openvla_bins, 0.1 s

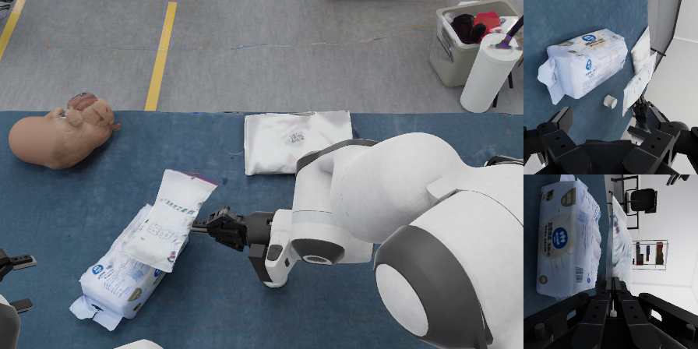R -117 102 1010, -94 -4 33, -24 -62 -74, 1. L -400 186 897, 72 -11 68, 24 -89 -40, 85. Camera 1068, 0 -56 -83

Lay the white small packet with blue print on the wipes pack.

119 134 127 128 126 126 0 128 128 128 128 128 128 255
